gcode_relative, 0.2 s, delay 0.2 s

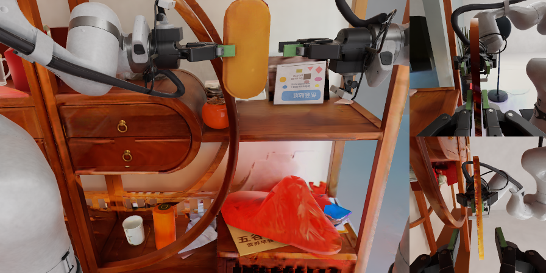R 355 -131 250, 0 100 0, -100 0 1, 50. L 354 -8 252, 0 -100 0, -100 0 0, 10. Camera -325 -5 343, 91 8 -40, 7 -100 -5

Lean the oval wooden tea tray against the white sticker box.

T1 G91 G1 X-1.3 Y7.1 Z0.5 A0.0 B0.0 C0.0 S42.5
T2 G91 G1 X0.0 Y0.0 Z0.0 A0.0 B0.0 C0.0 S0.4
